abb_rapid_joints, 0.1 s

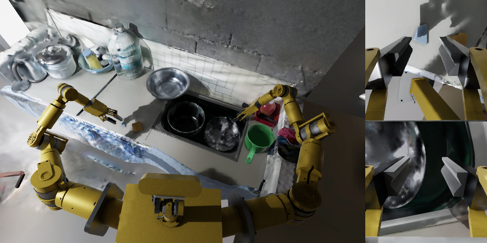R joints -12 49 26 -36 88 82 -48, 633 -359 173, 14 36 -92, 83 -55 -9, 44. L joints 18 39 -39 -74 -90 91 -48, 533 407 216, 11 -46 -88, 21 -86 47, 38. Camera -154 -31 1330, 54 2 -84, 6 -100 1
T_ROB_R: MoveAbsJ [-12.3,48.6,26.5,-36.2,88.3,82.2,-48.5], vmax, fine, tool0;
T_ROB_R: g_MoveTo 44.1;
T_ROB_L: MoveAbsJ [17.6,38.9,-39.3,-73.6,-89.6,90.9,-47.7], vmax, fine, tool0;
T_ROB_L: g_MoveTo 38.2;

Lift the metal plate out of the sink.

T_ROB_R: MoveAbsJ [-13.3,49.6,26.5,-35.0,88.3,81.2,-49.4], vmax, fine, tool0;
T_ROB_R: g_MoveTo 43.9;
T_ROB_L: g_MoveTo 39.9;
